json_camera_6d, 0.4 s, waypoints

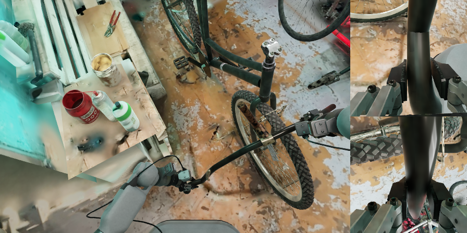R 463 23 843, 10 0 100, -28 -96 3, 24. L 99 321 1106, 71 32 63, 19 78 -60, 27. Camera 997, -8 -38 -92
{"right": {"position": [0.463, 0.023, 0.843], "rotation": [-0.956, 0.278, 0.092, -0.277, -0.961, 0.029], "gripper": 0.024}, "left": {"position": [0.099, 0.321, 1.106], "rotation": [0.679, -0.544, -0.493, 0.186, 0.777, -0.601], "gripper": 0.027}}

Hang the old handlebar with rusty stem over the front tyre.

{"right": {"position": [0.563, 0.011, 0.901], "rotation": [-0.973, 0.209, 0.097, -0.198, -0.973, 0.117], "gripper": 0.000}, "left": {"position": [0.181, 0.298, 1.147], "rotation": [0.675, -0.546, -0.497, 0.177, 0.773, -0.609], "gripper": 0.000}}
